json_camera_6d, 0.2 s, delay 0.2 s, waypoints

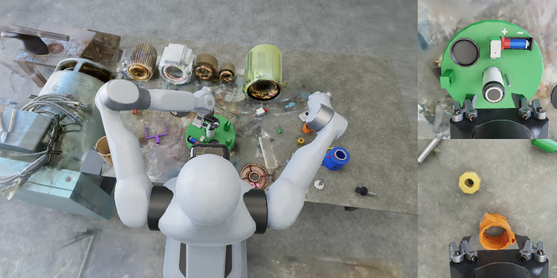R 579 -71 1457, 21 33 92, -52 -76 39, 75. L 8 -75 1310, 10 25 96, -89 -41 20, 64. Camera 1291, 1 -46 -89
{"right": {"position": [0.579, -0.071, 1.457], "rotation": [-0.829, 0.560, -0.008, -0.517, -0.760, 0.393], "gripper": 0.075}, "left": {"position": [0.008, -0.075, 1.310], "rotation": [-0.449, 0.875, -0.184, -0.888, -0.413, 0.204], "gripper": 0.064}}

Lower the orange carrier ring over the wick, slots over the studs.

{"right": {"position": [0.579, -0.071, 1.461], "rotation": [-0.829, 0.559, -0.015, -0.518, -0.759, 0.395], "gripper": 0.076}, "left": {"position": [0.008, -0.074, 1.310], "rotation": [-0.446, 0.878, -0.176, -0.888, -0.410, 0.206], "gripper": 0.065}}
